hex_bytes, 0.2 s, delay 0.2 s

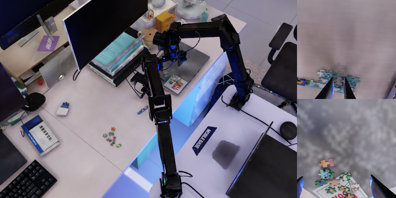R 113 1156 948, 2 100 0, 94 -2 34, 87. L 11 1195 805, 0 100 -3, 54 3 84, 14. Camera 1219, 0 84 55, 100 0 0

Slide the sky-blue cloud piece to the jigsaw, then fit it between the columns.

8008008008008008000007CA7CA8018088093C4E7C
